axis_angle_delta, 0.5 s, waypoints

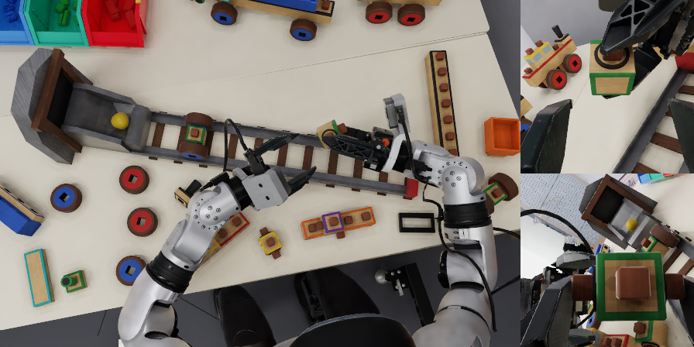R 340 -85 144, 45 89 1, 49 -24 -84, 57. L 316 -34 148, 40 -91 -11, -85 -32 -41, 55. Camera 138 62 822, 23 -4 -97, -17 -98 0

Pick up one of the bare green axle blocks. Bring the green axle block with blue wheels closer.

right rotation: 0.13 0.92 0.38 0.1; gripper: 1.7
left position: 2.5 -5.0 -0.4; gripper: 4.3
